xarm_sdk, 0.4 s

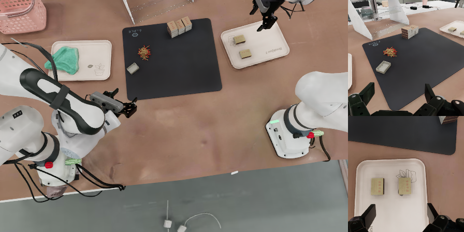R 465 -429 134, -4 26 -96, 98 18 1, 88. L 190 175 121, 72 -47 -50, -55 -84 0, 88. Camera -163 3 1040, 25 -2 -97, -11 -99 -1
right.set_servo_cartesian([465.2, -428.6, 133.9, 179.6, -15.4, 100.3])
right.set_gripper_position(850)
left.set_servo_cartesian([190.3, 175.4, 120.6, 179.9, -59.7, -33.0])
left.set_gripper_position(850)

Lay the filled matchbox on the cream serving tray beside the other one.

finish()
